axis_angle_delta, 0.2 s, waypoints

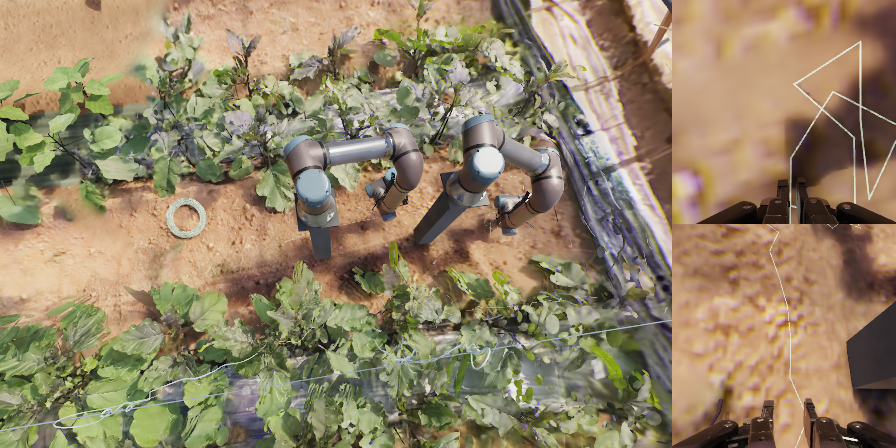R -190 207 254, 10 37 -92, 99 -1 11, 27. L -54 810 106, -6 3 -100, -28 -96 -2, 8. Camera 475 -292 2102, -30 4 -95, 14 99 0

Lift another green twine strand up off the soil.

right position: 0.0 0.0 0.0; gripper: 2.6
left position: -0.1 0.1 -0.3; rotation: 0.58 0.80 0.15 0.1; gripper: 0.9
